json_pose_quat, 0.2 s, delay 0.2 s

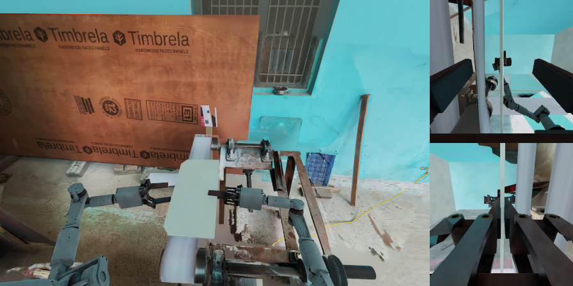R 624 26 903, 14 99 -3, 0 -3 -100, 4. L 630 193 900, 20 -98 0, 0 0 100, 78. Base. Camera 112 -3 1541, 80 3 -60, 3 -100 0
{"right": {"position": [0.624, 0.026, 0.903], "rotation": [0.694, -0.716, 0.049, -0.049], "gripper": 0.004}, "left": {"position": [0.630, 0.193, 0.900], "rotation": [0.702, 0.705, 0.071, 0.070], "gripper": 0.078}, "base": [0.000, 0.000, 0.000]}

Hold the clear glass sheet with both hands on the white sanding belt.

{"right": {"position": [0.623, 0.029, 0.901], "rotation": [0.697, -0.714, 0.050, -0.048], "gripper": 0.000}, "left": {"position": [0.630, 0.190, 0.901], "rotation": [0.703, 0.705, 0.070, 0.070]}}
